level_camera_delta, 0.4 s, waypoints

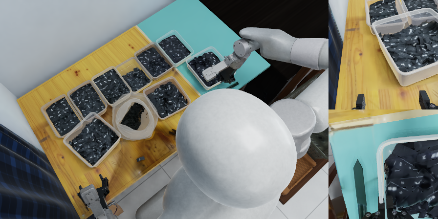R 249 1083 606, -18 98 0, -52 -9 85, 2. L -256 1031 157, -46 44 77, 86 0 51, 71. Camera 1137, 0 92 40, 100 0 0

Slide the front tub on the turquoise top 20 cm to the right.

R563499558500502500498 L501500500501500500500
